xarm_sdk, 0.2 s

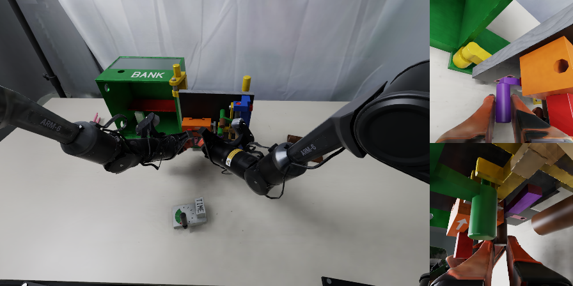R 380 19 94, 74 59 -33, -2 -47 -88, 13. L 397 74 71, 65 -52 -54, -6 -75 65, 13. Camera -14 -12 481, 72 0 -70, 0 -100 0
right.set_servo_cartesian([380.1, 18.9, 93.5, -110.6, -19.9, -44.2])
right.set_gripper_position(112)
left.set_servo_cartesian([396.9, 74.0, 71.5, 129.8, -31.7, 27.7])
left.set_gripper_position(113)

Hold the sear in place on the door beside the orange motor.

right.set_servo_cartesian([386.0, 16.7, 96.6, -109.8, -19.6, -45.2])
right.set_gripper_position(0)
left.set_servo_cartesian([396.7, 74.0, 71.4, 129.7, -31.7, 27.7])
left.set_gripper_position(0)
